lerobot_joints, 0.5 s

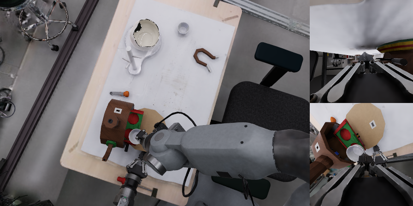R joints 89 57 -136 122 -100 23 19, 417 -182 186, 23 19 -95, -97 14 -21, 4. L joints -22 -68 105 -103 103 15 14, 383 -159 36, 24 -85 -47, 96 28 0, 0. Camera 399 -233 1037, 8 -11 -99, -78 -62 1
{"right_j1.pos": 88.8, "right_j2.pos": 57.3, "right_j3.pos": -135.6, "right_j4.pos": 121.9, "right_j5.pos": -100.4, "right_j6.pos": 23.2, "right_j7.pos": 18.7, "right_grip.pos": 4, "left_j1.pos": -22.2, "left_j2.pos": -67.6, "left_j3.pos": 105.2, "left_j4.pos": -103.2, "left_j5.pos": 103.3, "left_j6.pos": 15.2, "left_j7.pos": 13.7, "left_grip.pos": 0}

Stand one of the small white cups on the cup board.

{"right_j1.pos": 86.2, "right_j2.pos": 59.6, "right_j3.pos": -134.4, "right_j4.pos": 121.3, "right_j5.pos": -102.8, "right_j6.pos": 22.7, "right_j7.pos": 16.1, "right_grip.pos": 0, "left_j1.pos": -22.1, "left_j2.pos": -67.6, "left_j3.pos": 105.2, "left_j4.pos": -103.2, "left_j5.pos": 103.3, "left_j6.pos": 15.2, "left_j7.pos": 13.7, "left_grip.pos": 0}
